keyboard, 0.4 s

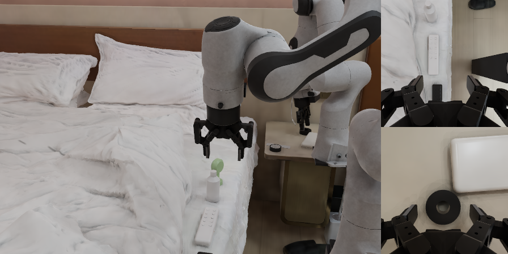R 574 698 1905, 18 98 -11, -53 0 -85, 80. L 80 398 896, 5 96 26, 98 0 -20, 68. Camera 734, 0 34 94, 100 0 0

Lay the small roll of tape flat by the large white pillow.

R> d2 f12 s1 x1
